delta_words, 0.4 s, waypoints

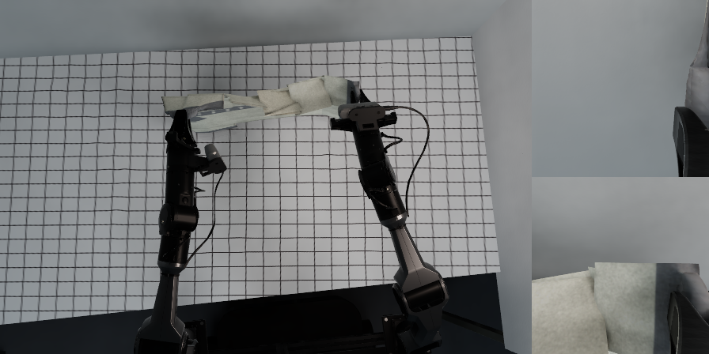R 204 1117 345, -10 41 91, 99 1 10, 12. L -179 1042 276, -2 17 99, 10 98 -16, 12. Camera 1461, 0 99 14, 100 0 0

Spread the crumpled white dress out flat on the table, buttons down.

R right 4 up 8 away 10 tipaway 2 tipright 1 close 12 L up 7 away 10 tipaway 2 close 12
